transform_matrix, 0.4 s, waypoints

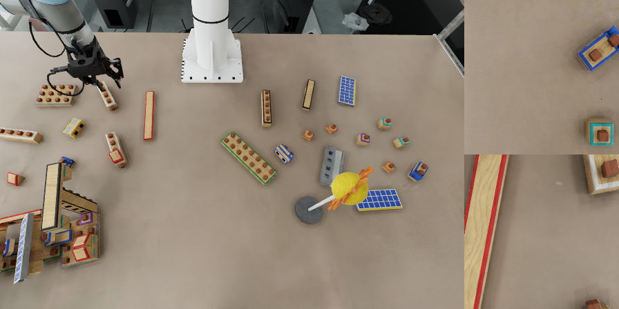R 250 -348 117, 0 0 -100, 24 -97 0, 54. L 454 789 224, -4 0 -100, 10 -100 0, 88. Camera 800 5 697, -43 7 -90, 6 100 5
right matrix: 0.970 0.244 0.004 0.250 0.244 -0.970 0.000 -0.348 0.004 0.000 -1.000 0.117; gripper: 0.054
left matrix: 0.994 0.097 -0.042 0.454 0.097 -0.995 0.001 0.789 -0.042 -0.005 -0.999 0.224; gripper: 0.088

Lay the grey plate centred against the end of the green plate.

right matrix: 0.995 0.104 0.004 0.169 0.104 -0.995 -0.001 -0.507 0.004 0.001 -1.000 0.135; gripper: 0.053
